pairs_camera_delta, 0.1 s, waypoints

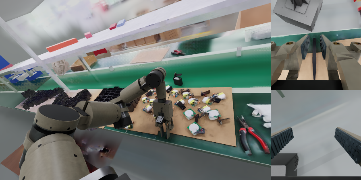R 718 623 161, 68 39 62, 57 26 -78, 76. L 150 224 649, 15 94 29, -79 -6 61, 22. Base. Head 55 50. Camera 619, -39 -72 -57

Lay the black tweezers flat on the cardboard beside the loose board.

R: position x=+0 y=+0 z=+0 | L: position x=+3 y=+5 z=+3 rotation rx=-0.1 ry=+0.7 rz=+0.0 grip=-1 | base forward=+0 left=+0 turn_left=+0.0 | head pan=-0.3 tilt=+0.0
